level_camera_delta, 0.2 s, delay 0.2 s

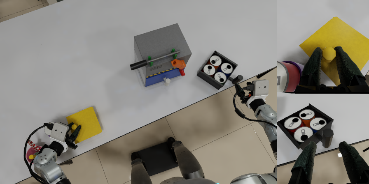R 422 776 267, -11 50 86, 99 0 13, 40. L -247 792 100, 28 63 72, 93 0 -36, 20. Camera 869, 0 96 29, 100 0 0

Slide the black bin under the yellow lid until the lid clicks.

R500509516500500500501 L500500500500500500480
